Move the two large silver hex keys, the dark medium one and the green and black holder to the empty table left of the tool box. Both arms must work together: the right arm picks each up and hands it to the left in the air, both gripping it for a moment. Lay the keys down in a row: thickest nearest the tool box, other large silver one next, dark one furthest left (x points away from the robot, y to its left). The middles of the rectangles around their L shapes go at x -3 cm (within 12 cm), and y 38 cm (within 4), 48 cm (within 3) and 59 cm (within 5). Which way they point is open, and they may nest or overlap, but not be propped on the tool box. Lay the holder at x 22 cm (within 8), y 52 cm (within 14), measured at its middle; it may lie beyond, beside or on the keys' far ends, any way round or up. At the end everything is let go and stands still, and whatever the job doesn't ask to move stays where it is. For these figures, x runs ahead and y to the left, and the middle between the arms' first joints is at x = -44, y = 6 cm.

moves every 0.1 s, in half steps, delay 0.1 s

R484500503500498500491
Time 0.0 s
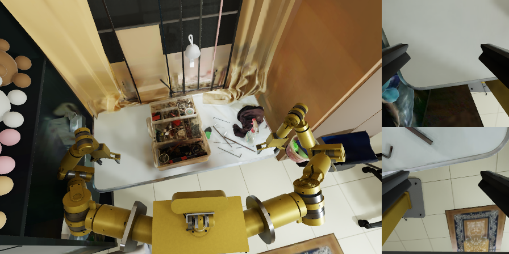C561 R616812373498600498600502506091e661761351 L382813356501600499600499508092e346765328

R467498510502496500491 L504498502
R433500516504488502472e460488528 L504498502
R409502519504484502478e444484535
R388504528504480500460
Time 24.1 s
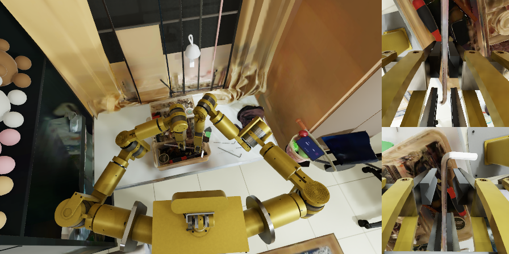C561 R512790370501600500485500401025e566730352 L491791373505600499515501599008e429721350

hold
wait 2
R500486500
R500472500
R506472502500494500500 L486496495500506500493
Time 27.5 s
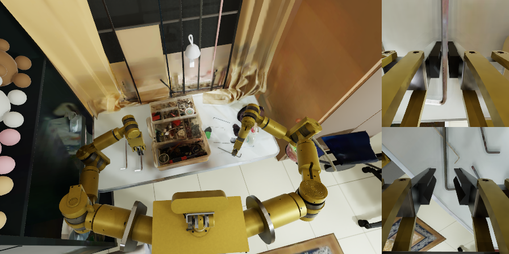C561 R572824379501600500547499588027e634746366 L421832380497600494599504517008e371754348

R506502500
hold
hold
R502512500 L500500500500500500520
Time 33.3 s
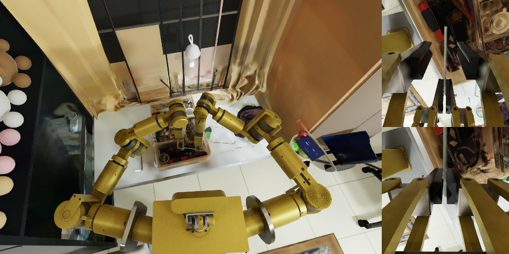C561 R513790369501600500516500599004e574717357 L491783373505600498515501599037e430715349

hold
L500516500
L502532500
L502538498
L500538498
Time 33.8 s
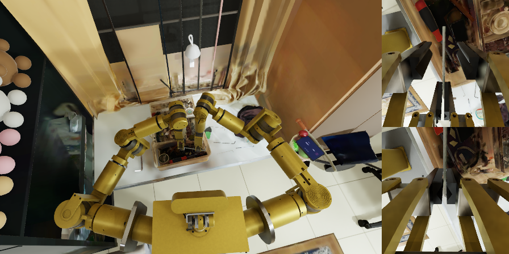C561 R513790369501600500515500599004e574717357 L491787373505600499515501599037e429717350

L500522500500500500463
L498508500500500500463e494496504
L500502500500500500477e494492502
L498498502
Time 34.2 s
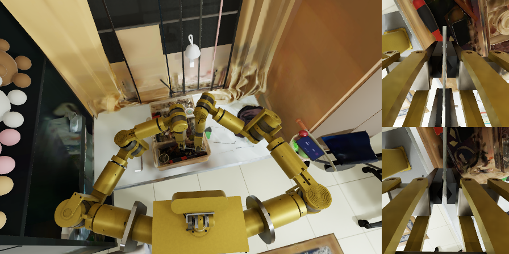C561 R513790369501600500515500599004e574717357 L491791373505600498515501599004e428719351

hold
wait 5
R500500500500500500524
R500500500500500500524
R500500500500500500519
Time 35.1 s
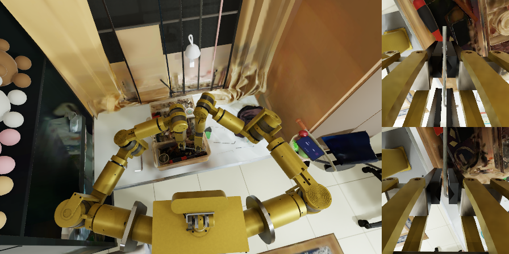C561 R513790369501600500515499599016e574717357 L491791373505600498514501599004e428719351

hold
hold
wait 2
R500484500
R500468500
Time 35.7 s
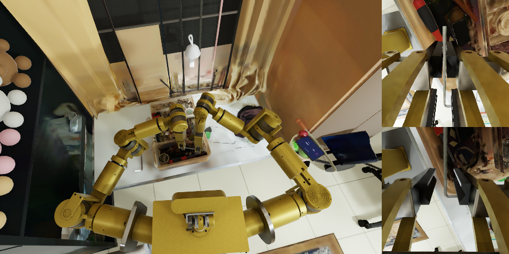C561 R513790369501600500515499599026e574717358 L491791373505600498514501599004e428719351

R509470513502500506500 L484498501500504500497
R521480525501502510500 L472496502500508500497
R547502553503506516500 L446492507500516500497
R566520572505510524500 L423486510500522500497e425498524
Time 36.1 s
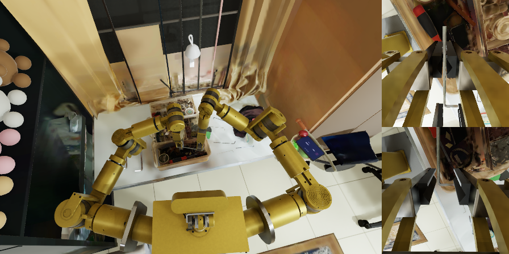C561 R515785373495600502516499599026e581717361 L486790373505600499520500598004e423719352

R583540593504512528500 L399484514498526500497e404500525
R590554603504512528500 L379482517500530500497
R580568607504514528500 L373488519500530500497
R566578608506514526500 L371494519498532500497
